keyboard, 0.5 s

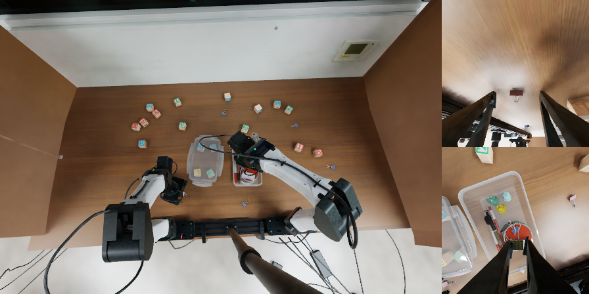R 129 795 243, 11 96 24, 94 -2 -34, 18. L -169 902 129, 26 96 -9, 32 0 95, 63. Camera 918, 0 93 36, 100 0 0

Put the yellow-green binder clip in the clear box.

R> d9 f24 s36 k1 e1 x14
